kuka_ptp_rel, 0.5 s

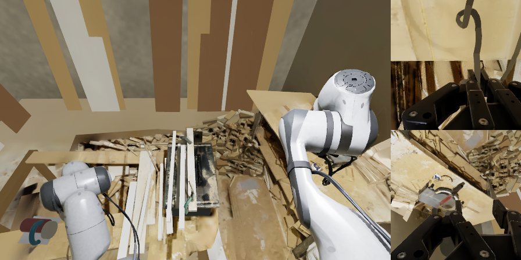R joints -27 -36 16 -110 -2 102 24, 435 -370 636, 41 -28 -87, 57 82 0, 45. L joints 26 51 13 -114 -33 161 54, 409 686 -130, -1 1 -100, -23 97 1, 10. Camera -73 36 1136, 70 1 -71, 5 -100 3

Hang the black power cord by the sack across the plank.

R: GRIP(44.9)
L: PTP_REL {A1 1.17, A2 12.24, A3 -1.77, A4 12.38, A5 0.45, A6 0.14, A7 -2.31}
L: GRIP(0.2)
